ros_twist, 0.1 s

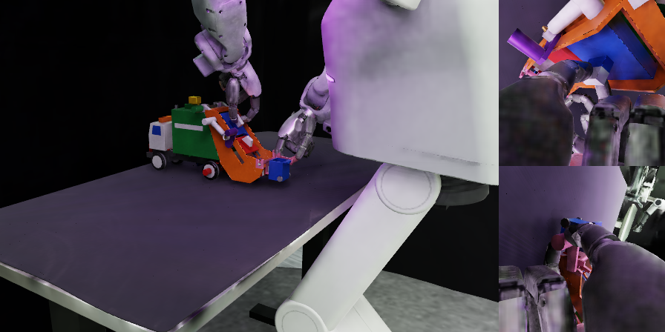R 303 -65 54, -45 70 -56, -80 -4 61, 12, tips -36 -85 195, -33 -103 194, -18 -75 99, 1 -78 91, 19 -87 80. L 421 8 150, 34 2 -94, 4 -100 0, 10, tips -39 86 193, -38 104 193, -17 75 101, 3 76 93, 21 82 84. Camera -227 922 338, 54 -80 -26, -83 -56 0

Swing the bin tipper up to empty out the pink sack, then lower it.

right_twist: {linear: {x: -0.001, y: 0.001, z: 0.003}, angular: {x: 0.00, y: 0.00, z: 0.00}}
right_gripper: {position: 0.000}
right_thumb: {thumb_x: 0.000, thumb_y: 0.000, thumb_z: 0.000}
right_index: {index_x: 0.000, index_y: 0.000, index_z: 0.000}
right_middle: {middle_x: 0.000, middle_y: 0.000, middle_z: 0.000}
right_ring: {ring_x: 0.000, ring_y: 0.000, ring_z: 0.000}
right_little: {little_x: 0.000, little_y: 0.000, little_z: 0.000}
left_twist: {linear: {x: 0.000, y: 0.000, z: 0.000}, angular: {x: 0.00, y: 0.00, z: 0.00}}
left_gripper: {position: 0.000}
left_thumb: {thumb_x: 0.000, thumb_y: 0.000, thumb_z: 0.000}
left_index: {index_x: 0.000, index_y: 0.000, index_z: 0.000}
left_middle: {middle_x: 0.000, middle_y: 0.000, middle_z: 0.000}
left_ring: {ring_x: 0.000, ring_y: 0.000, ring_z: 0.000}
left_little: {little_x: 0.000, little_y: 0.000, little_z: 0.000}
